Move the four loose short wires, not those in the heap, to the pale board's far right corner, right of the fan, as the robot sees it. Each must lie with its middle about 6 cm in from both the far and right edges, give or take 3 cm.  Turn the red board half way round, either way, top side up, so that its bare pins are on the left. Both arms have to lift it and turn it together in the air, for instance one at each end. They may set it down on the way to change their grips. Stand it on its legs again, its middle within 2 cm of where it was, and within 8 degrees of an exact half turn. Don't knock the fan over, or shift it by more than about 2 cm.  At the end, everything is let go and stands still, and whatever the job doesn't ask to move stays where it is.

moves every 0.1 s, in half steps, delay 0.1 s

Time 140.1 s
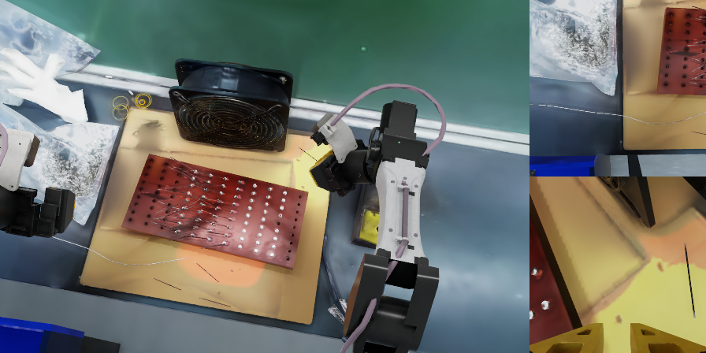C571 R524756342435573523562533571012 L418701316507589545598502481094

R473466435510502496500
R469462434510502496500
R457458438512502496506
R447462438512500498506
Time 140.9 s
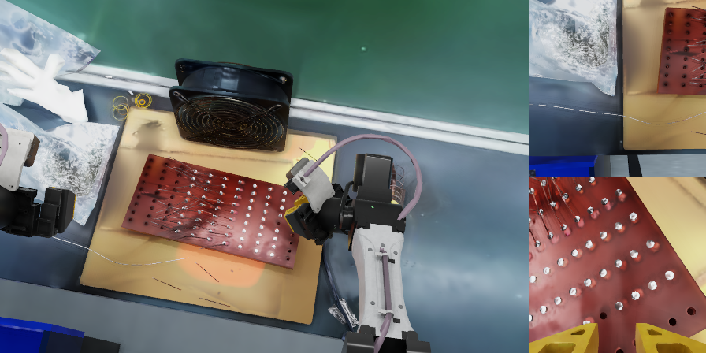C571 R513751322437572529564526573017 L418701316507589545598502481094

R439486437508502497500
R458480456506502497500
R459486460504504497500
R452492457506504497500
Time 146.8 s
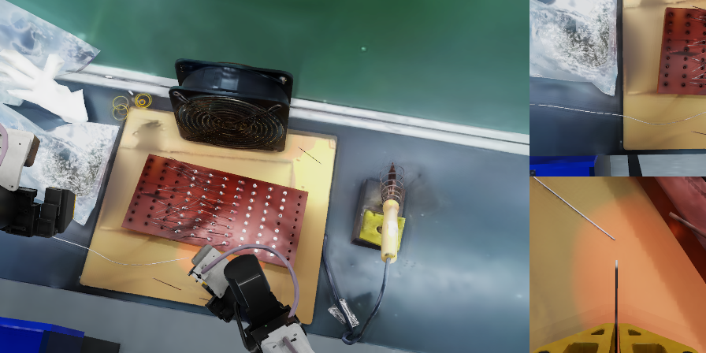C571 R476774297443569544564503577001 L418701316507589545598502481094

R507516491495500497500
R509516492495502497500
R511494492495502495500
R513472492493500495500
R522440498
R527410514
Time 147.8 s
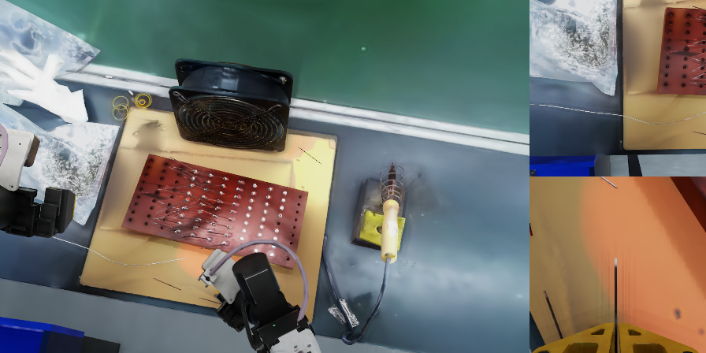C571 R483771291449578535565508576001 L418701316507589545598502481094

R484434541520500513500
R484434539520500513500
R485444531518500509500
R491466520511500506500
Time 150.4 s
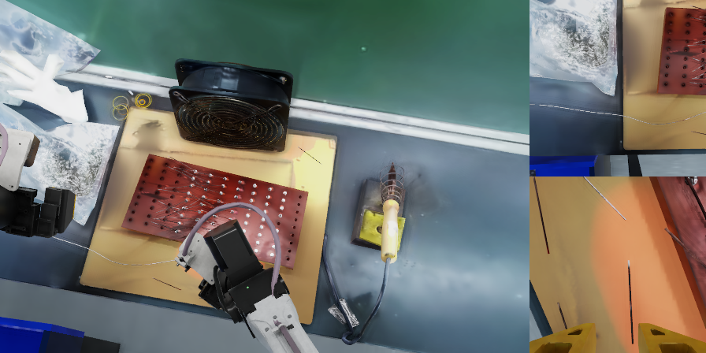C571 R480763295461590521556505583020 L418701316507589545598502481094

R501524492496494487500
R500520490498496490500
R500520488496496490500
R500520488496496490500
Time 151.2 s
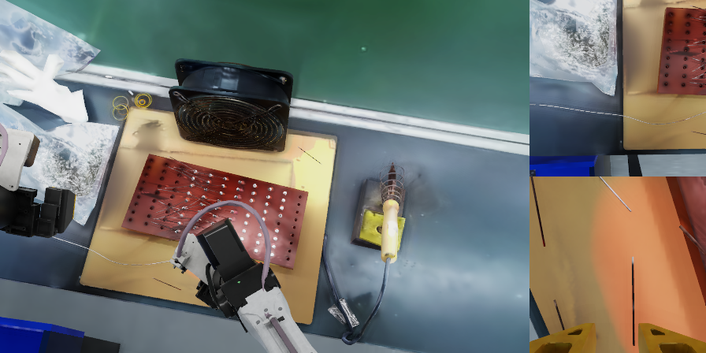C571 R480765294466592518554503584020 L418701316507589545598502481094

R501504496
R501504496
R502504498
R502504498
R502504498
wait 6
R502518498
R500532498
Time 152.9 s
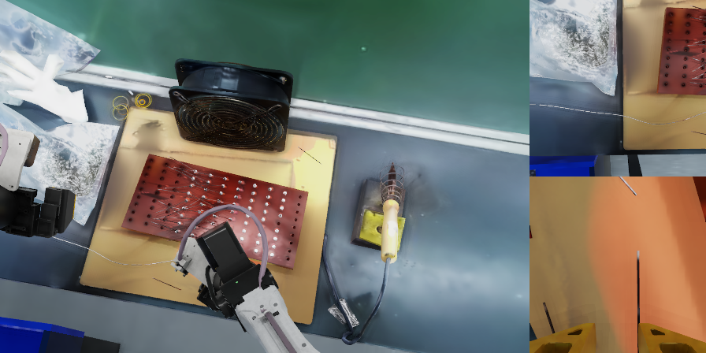C571 R480771293468593517554504584020 L418701316507589545598502481094

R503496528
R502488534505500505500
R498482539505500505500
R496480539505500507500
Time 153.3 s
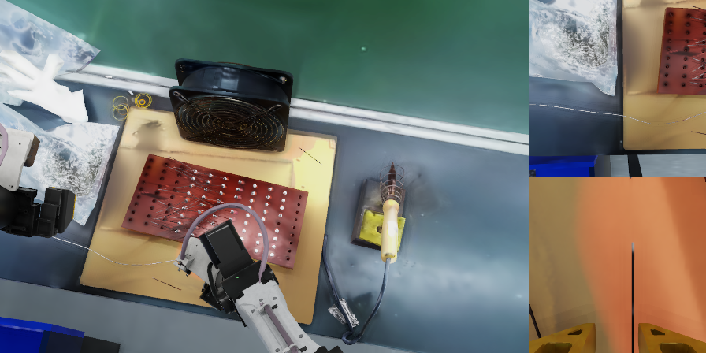C571 R482773294469594515553504585020 L418701316507589545598502481094

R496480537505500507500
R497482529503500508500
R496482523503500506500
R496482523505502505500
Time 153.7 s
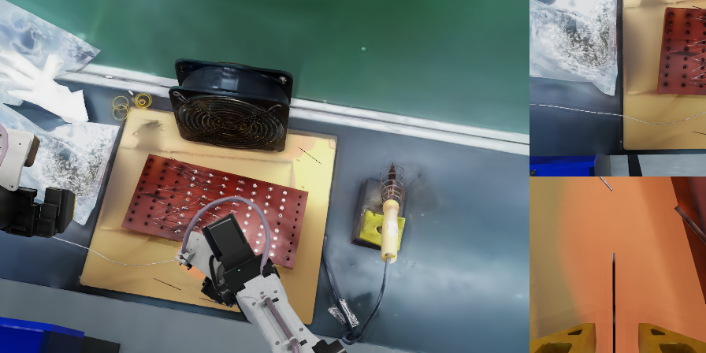C571 R482773296469594515553504585020 L418701316507589545598502481094

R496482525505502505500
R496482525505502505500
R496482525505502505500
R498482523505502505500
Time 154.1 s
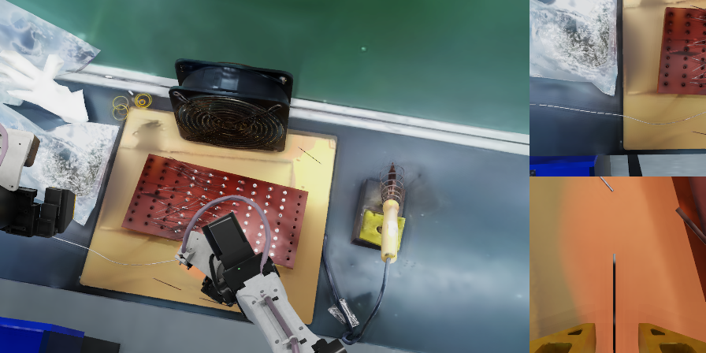C571 R481773297468594514552505585020 L418701316507589545598502481094

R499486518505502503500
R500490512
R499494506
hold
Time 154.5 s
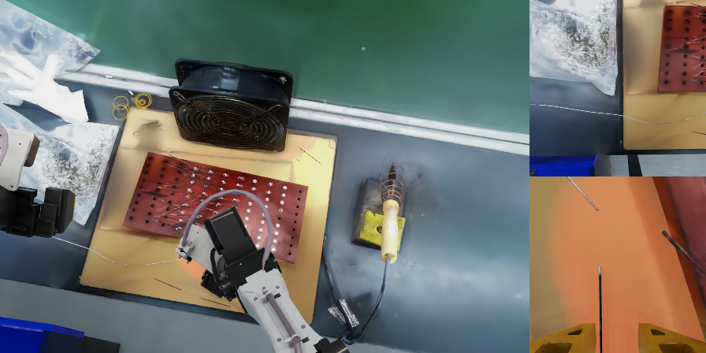C571 R481771299466593516553505585020 L418701316507589545598502481094

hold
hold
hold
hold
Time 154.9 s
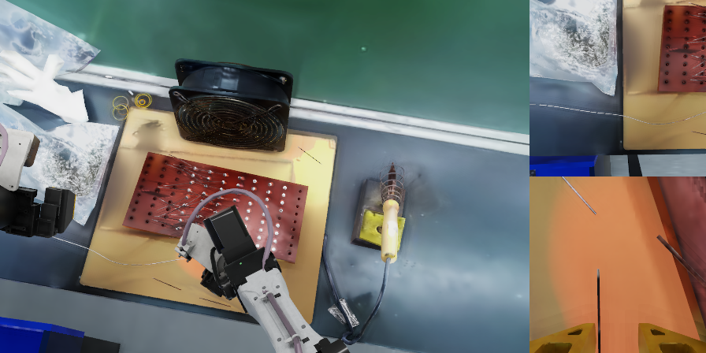C571 R481770300466593516553504585020 L418701316507589545598502481094

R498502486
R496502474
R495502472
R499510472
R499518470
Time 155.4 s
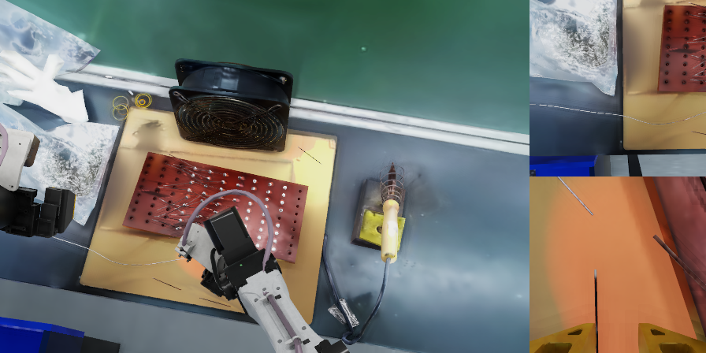C571 R481770300466592518554503584020 L418701316507589545598502481094

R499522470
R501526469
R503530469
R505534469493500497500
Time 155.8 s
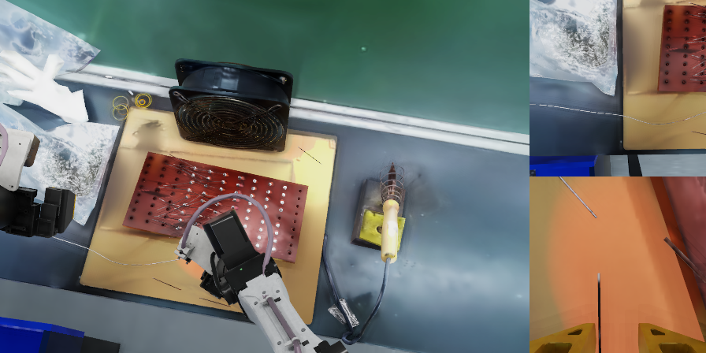C571 R480771300465592520553502585020 L418701316507589545598502481094

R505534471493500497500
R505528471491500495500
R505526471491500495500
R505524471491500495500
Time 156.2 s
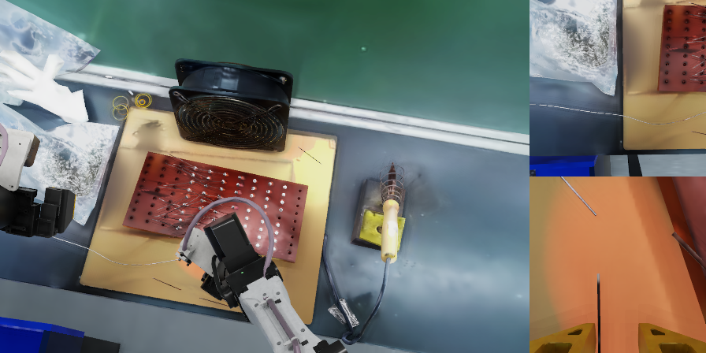C571 R480773300465591521553501585020 L418701316507589545598502481094

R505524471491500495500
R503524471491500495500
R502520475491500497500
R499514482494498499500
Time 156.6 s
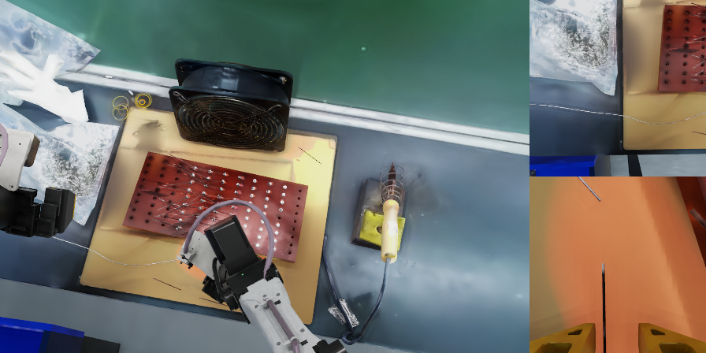C571 R481774298466592520554502584020 L418701316507589545598502481094

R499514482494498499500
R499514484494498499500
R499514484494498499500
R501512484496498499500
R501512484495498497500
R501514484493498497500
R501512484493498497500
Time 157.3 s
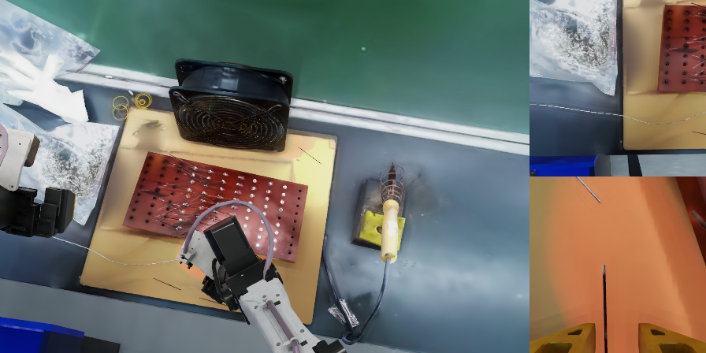C571 R481774298466592520554502584020 L418701316507589545598502481094

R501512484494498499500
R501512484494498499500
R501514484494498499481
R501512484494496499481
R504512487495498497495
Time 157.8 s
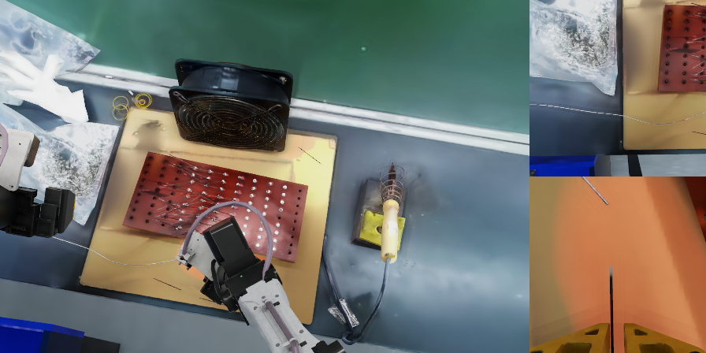C571 R480774298465592519554503584003 L418701316507589545598502481094

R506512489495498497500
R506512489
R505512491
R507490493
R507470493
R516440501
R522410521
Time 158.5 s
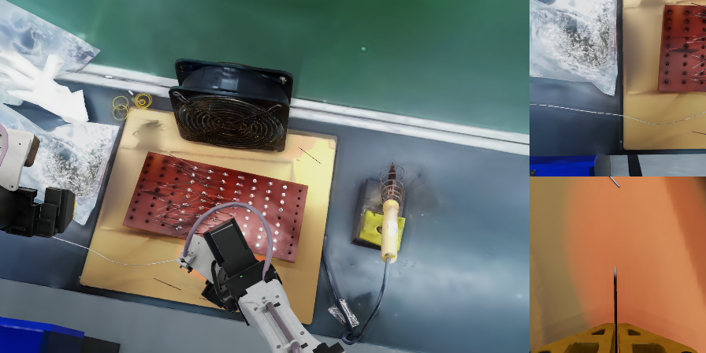C571 R482774294467593514554506584000 L418701316507589545598502481094

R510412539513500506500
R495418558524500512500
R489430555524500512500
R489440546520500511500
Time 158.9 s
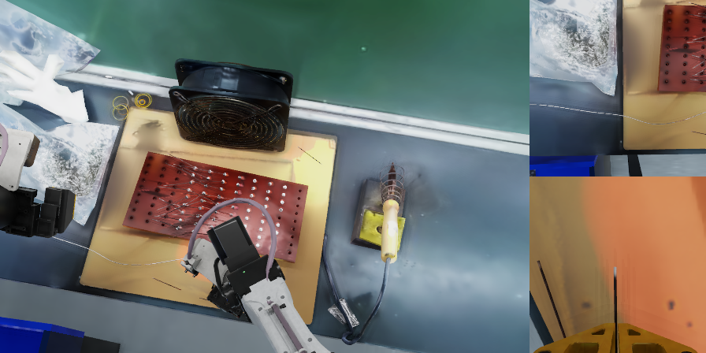C571 R485770291471595508553509584000 L418701316507589545598502481094

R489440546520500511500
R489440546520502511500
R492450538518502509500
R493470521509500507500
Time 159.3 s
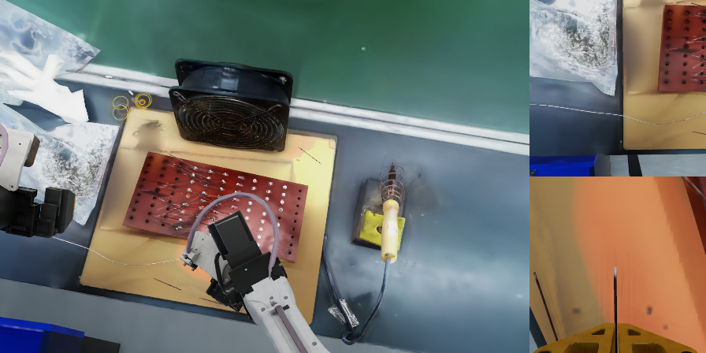C571 R484765295469594514553505585000 L418701316507589545598502481094

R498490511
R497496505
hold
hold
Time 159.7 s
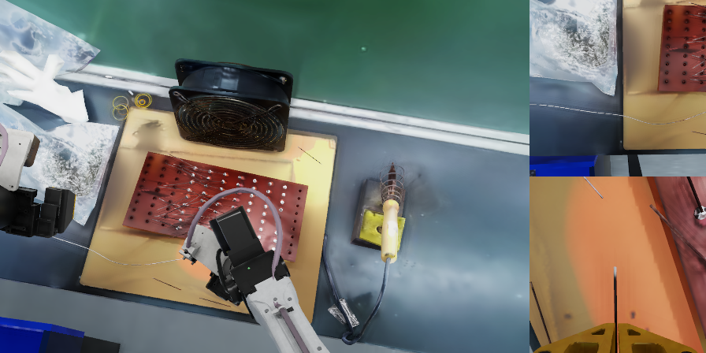C571 R484763297467593517553503585000 L418701316507589545598502481094

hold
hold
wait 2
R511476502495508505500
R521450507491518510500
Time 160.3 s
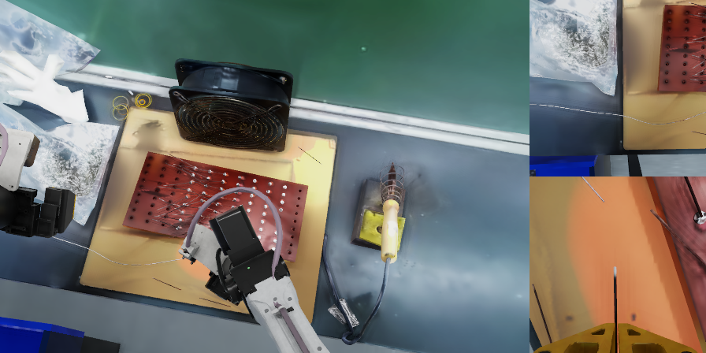C571 R484762297466593516553504585000 L418701316507589545598502481094

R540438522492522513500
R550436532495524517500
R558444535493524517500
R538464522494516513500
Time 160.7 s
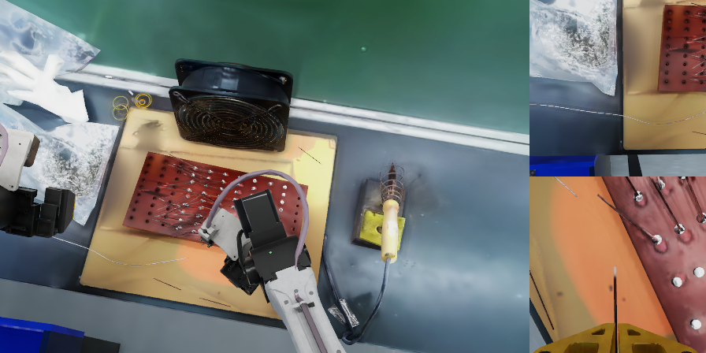C571 R492754301464592515563512577000 L418701316507589545598502481094

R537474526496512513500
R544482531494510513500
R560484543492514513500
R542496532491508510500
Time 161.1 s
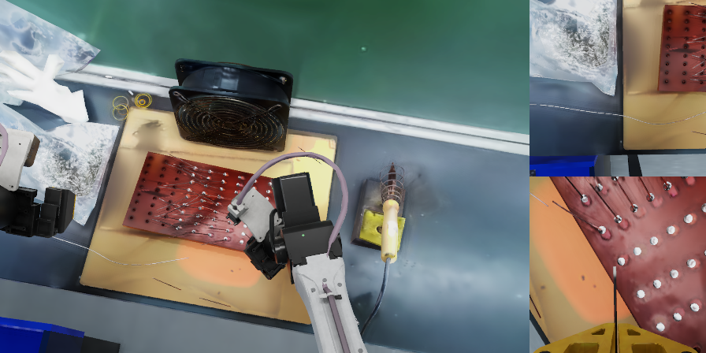C571 R500748307459590517570518570000 L418701316507589545598502481094

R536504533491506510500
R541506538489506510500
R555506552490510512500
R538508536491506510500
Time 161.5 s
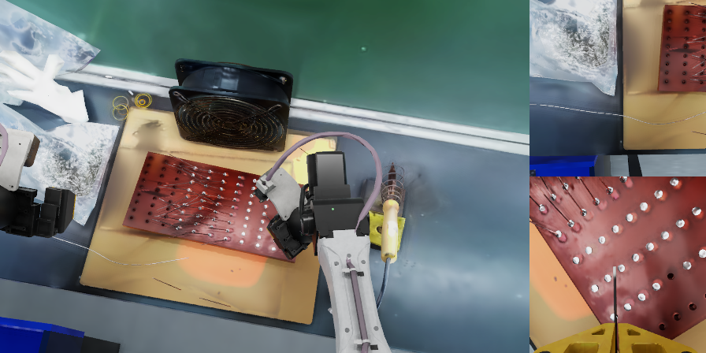C571 R508746314456588517573524564000 L418701316507589545598502481094

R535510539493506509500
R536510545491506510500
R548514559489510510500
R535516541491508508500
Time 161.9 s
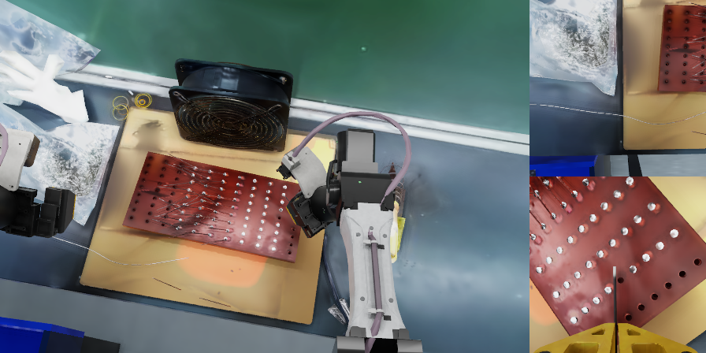C571 R516745322453587517576529558000 L418701316507589545598502481094

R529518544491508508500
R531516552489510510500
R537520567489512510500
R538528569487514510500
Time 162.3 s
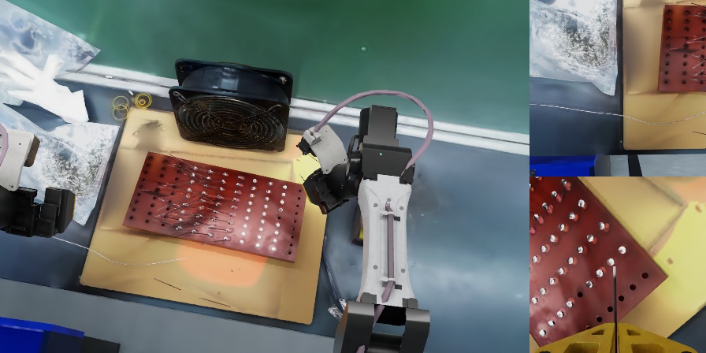C571 R522745332452586517578533553000 L418701316507589545598502481094

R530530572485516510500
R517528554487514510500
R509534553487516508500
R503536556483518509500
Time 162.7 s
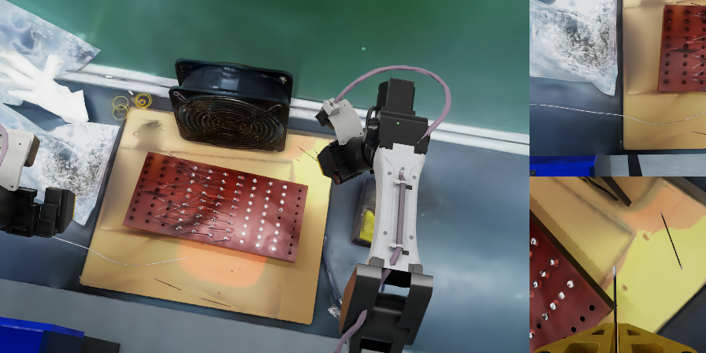C571 R527748343450585517580538547000 L418701316507589545598502481094

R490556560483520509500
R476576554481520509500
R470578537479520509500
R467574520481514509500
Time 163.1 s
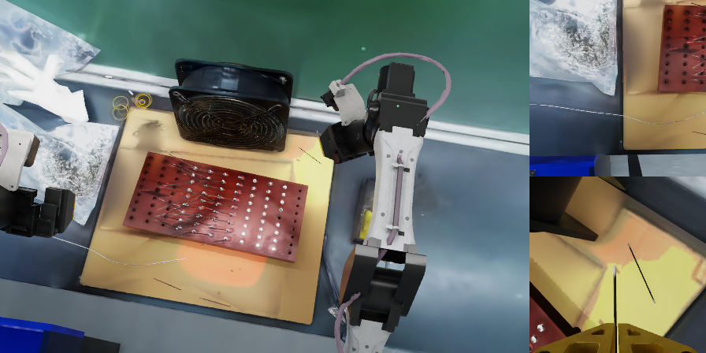C571 R529754353449584519583542537000 L418701316507589545598502481094

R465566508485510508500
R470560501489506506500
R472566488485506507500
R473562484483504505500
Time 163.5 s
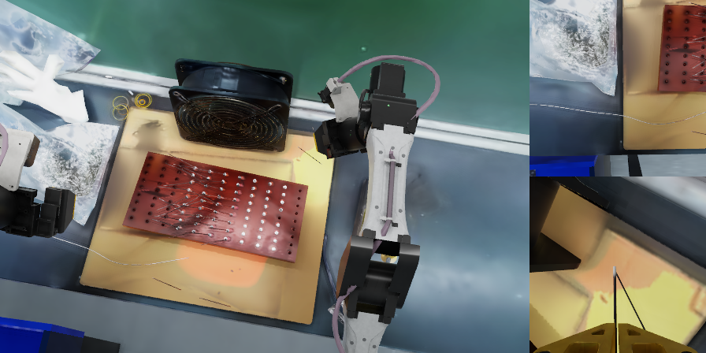C571 R527760357449583520584544531000 L418701316507589545598502481094

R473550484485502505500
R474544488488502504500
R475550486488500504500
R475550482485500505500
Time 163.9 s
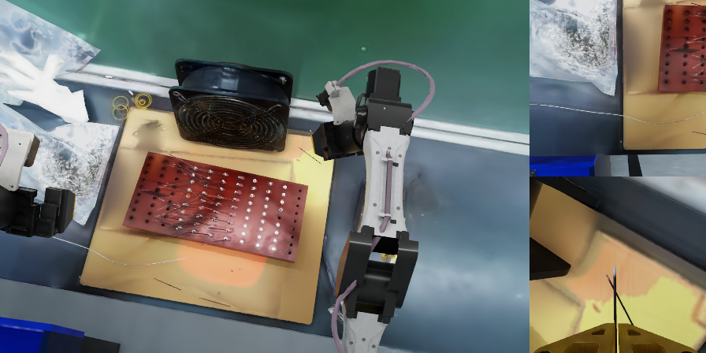C571 R526764358448583520584545529000 L418701316507589545598502481094

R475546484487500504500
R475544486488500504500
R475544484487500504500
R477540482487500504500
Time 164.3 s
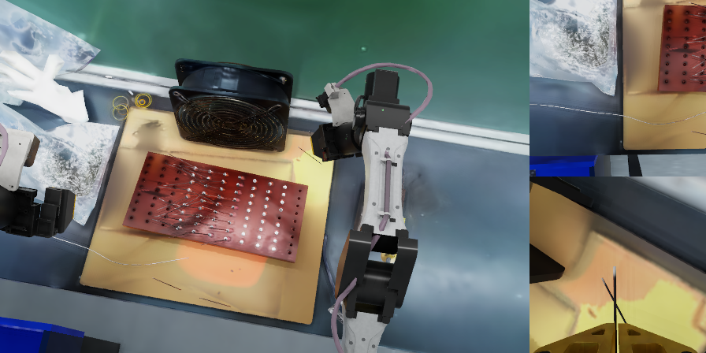C571 R525766358448583521584546528000 L418701316507589545598502481094

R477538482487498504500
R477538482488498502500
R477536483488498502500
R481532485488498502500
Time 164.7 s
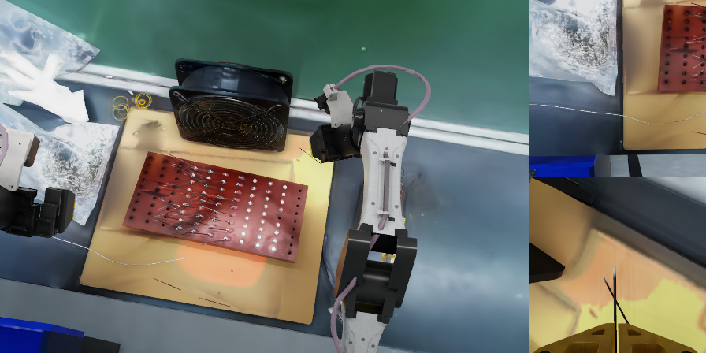C571 R524767357448583519584547527000 L418701316507589545598502481094

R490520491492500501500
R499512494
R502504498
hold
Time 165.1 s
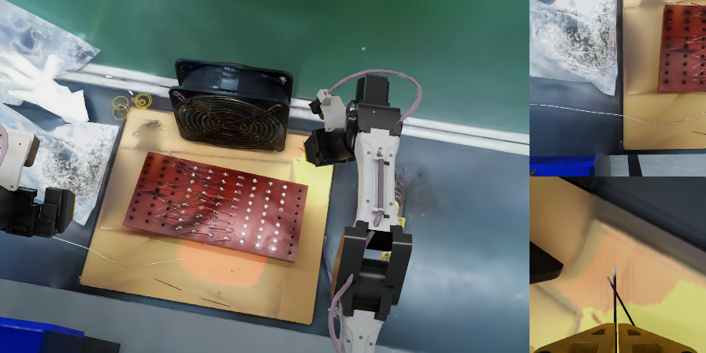C571 R522770356447583516584548526000 L418701316507589545598502481094

hold
hold
R502502498500500500514
R502502498500500500511
R502500500500500500507
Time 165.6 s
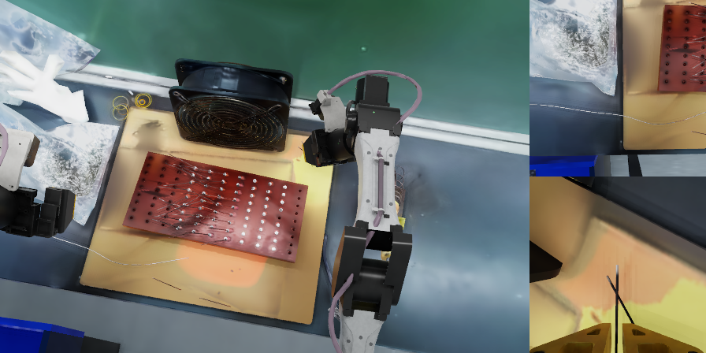C571 R522771355447583515584548526008 L418701316507589545598502481094

R501494504
R501494504
R501494504
R505466495506494499500
R510440484508488497500
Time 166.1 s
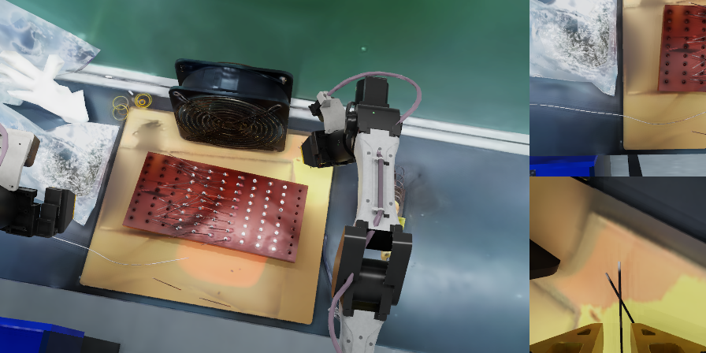C571 R522771355447584514584549525012 L418701316507589545598502481094

R519410456515478493500
R529380443527472492500
R530372432531472491500
R527390431531474491500
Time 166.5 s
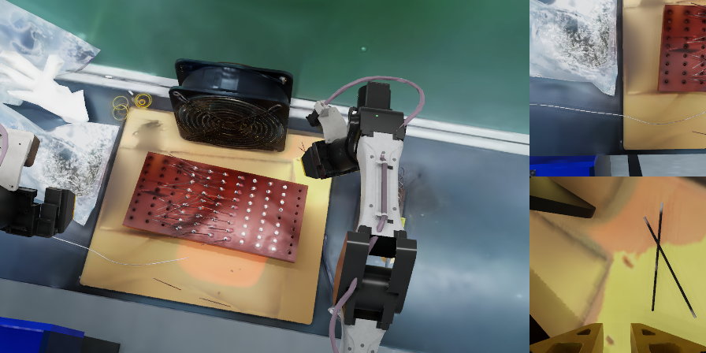C571 R523764346446584509581548533012 L418701316507589545598502481094

R518420424525474492500
R512454447517480493500
R500462451519480493500
R491464443521480491500
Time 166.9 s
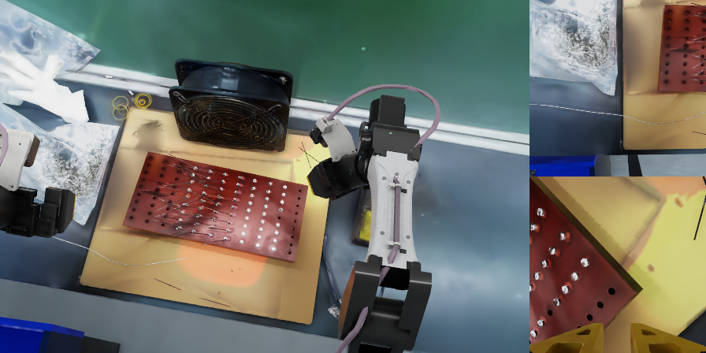C571 R524754334446584509577544545012 L418701316507589545598502481094

R482456426521476491500
R488454451521482491500
R475464456521480491506
R457480450518478489506
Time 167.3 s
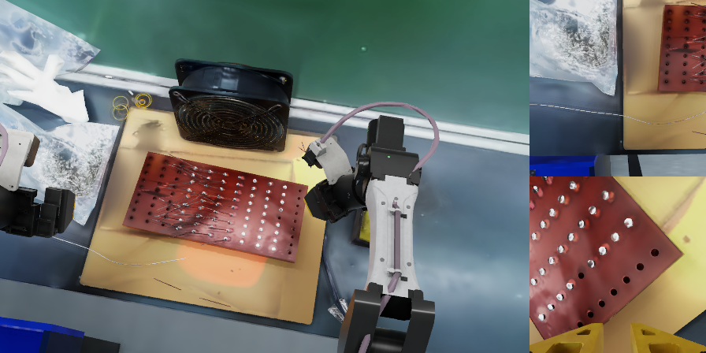C571 R522750325447584511574540554013 L418701316507589545598502481094

R445484434516474487500
R462478455515480490500
R463480459515482490500
R456490456516482487500
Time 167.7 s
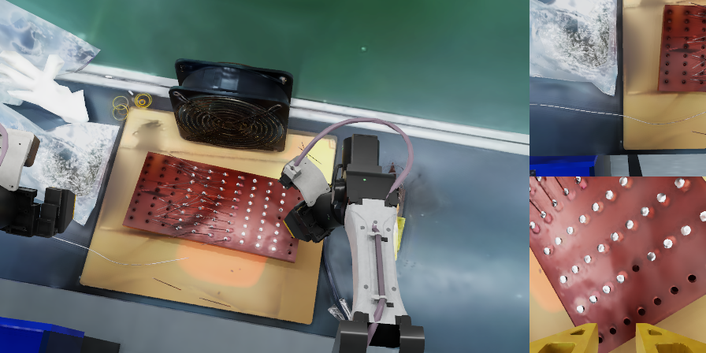C571 R514750317448585509568535564017 L418701316507589545598502481094

R442494443516478487500
R459488460513484490500
R464492463513486490500
R457500460514486488500
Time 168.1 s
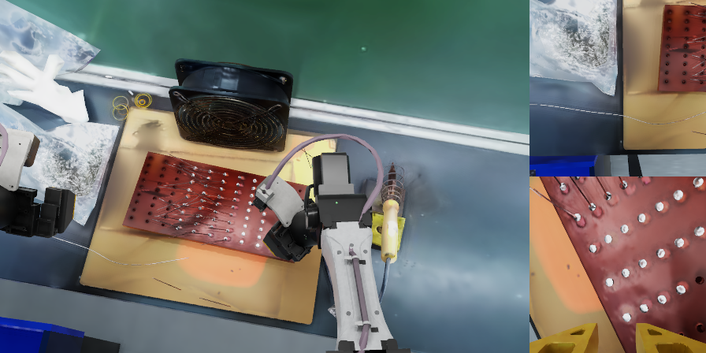C571 R505750309449586508562530573017 L418701316507589545598502481094

R441504447512482486500
R460496464510488488500
R464498465513490490500
R461504462514488488500
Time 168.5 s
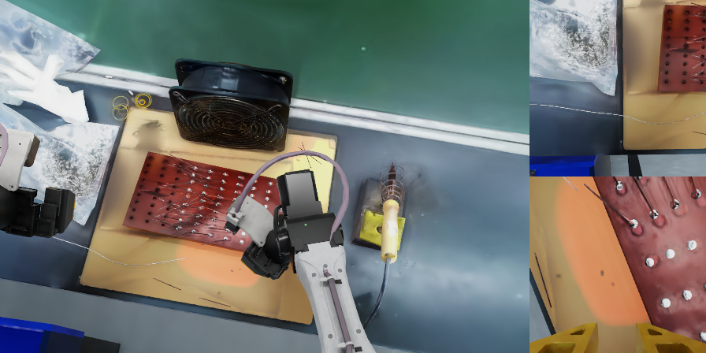C571 R496752302452588506555524580017 L418701316507589545598502481094

R447508448512484488500
R466502465511490490500
R470510464510490488500
R468516463514488488500
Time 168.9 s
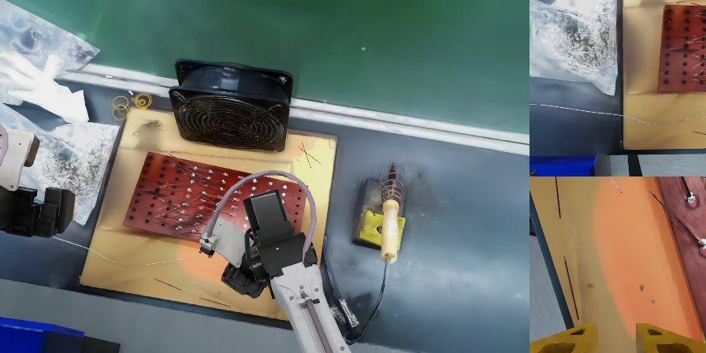C571 R488755295455589505548520586017 L418701316507589545598502481094

R460518456514484488500
R472512464513488490500
R484514478513490490500
R493516485515490492500
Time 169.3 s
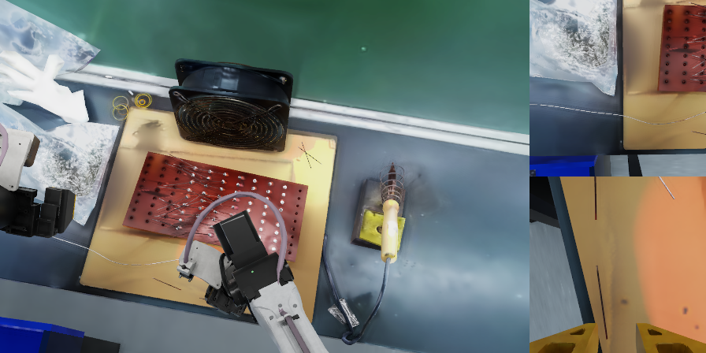C571 R481759289458591504539515591017 L418701316507589545598502481094

R496518488513490492500
R498516488513490492500
R499510492513492494500
R501510492511492492500
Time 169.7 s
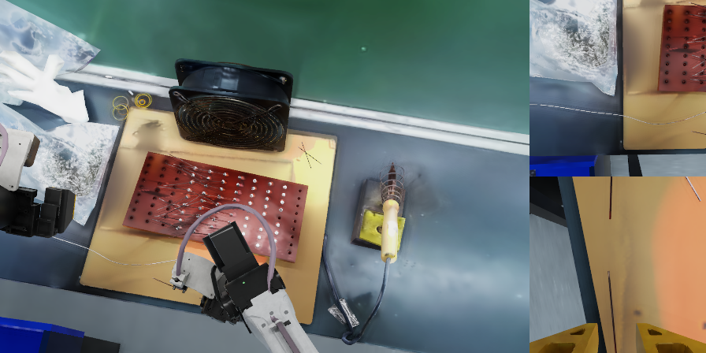C571 R479763286460591505535511593017 L418701316507589545598502481094

R501508494511492494500
R499508496511492494500
R499510496509492494500
R502506498509492494500
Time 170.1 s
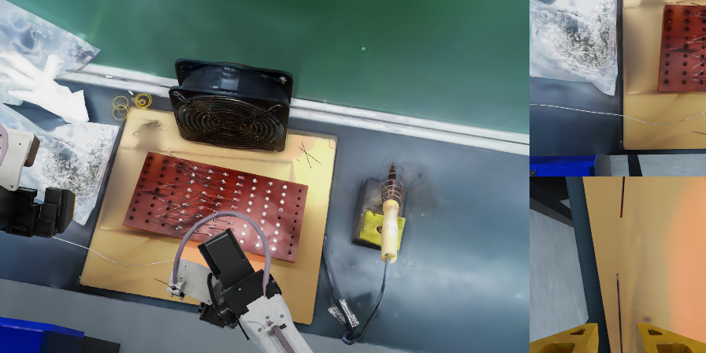C571 R479765285461592505532509594017 L418701316507589545598502481094

R504504499507494495500
R504504499507496495500
R504502499507498495500
R504502499505498495500
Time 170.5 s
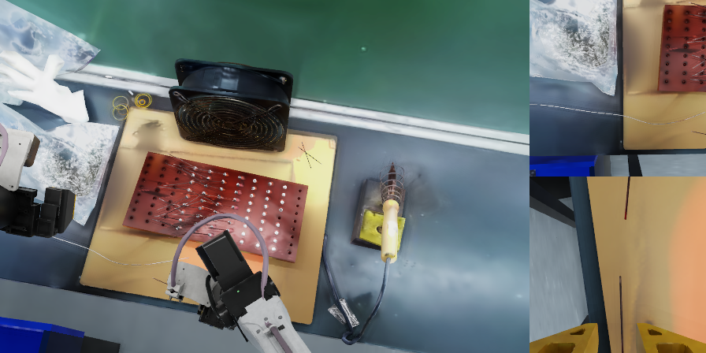C571 R478766284461592505530507595017 L418701316507589545598502481094

R506502501505498495500
R505500503506498497500
hold
R500496502
